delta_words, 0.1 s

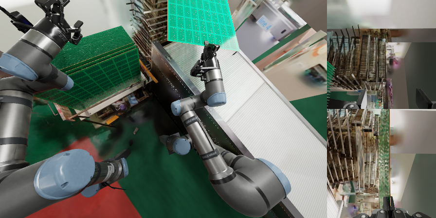R 276 332 438, -7 -4 100, -2 -100 -5, 4. L -322 325 482, 31 0 95, -1 -100 0, 70. Camera 674, 16 96 25, 99 -16 0

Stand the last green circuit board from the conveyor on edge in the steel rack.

R left 125 up 5 near 31 ccw 10 close 4 L right 0 close 1
